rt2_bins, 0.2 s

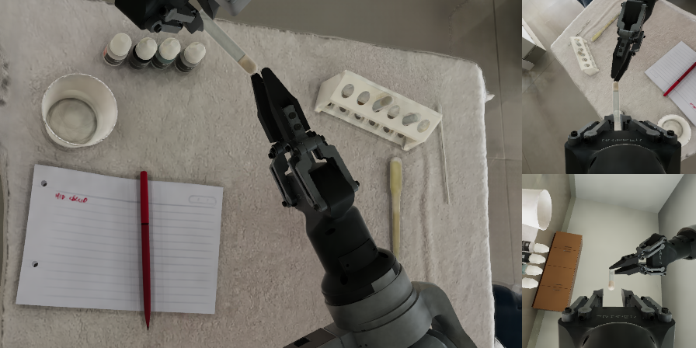R 456 -175 197, 80 59 7, -15 9 99, 28. L 496 -117 205, 8 -46 -88, -78 53 -34, 11. Camera 281 24 700, 18 -37 -91, 9 -92 39

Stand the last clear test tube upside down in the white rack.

0 134 137 128 131 126 129 185 128 128 128 128 128 128 245
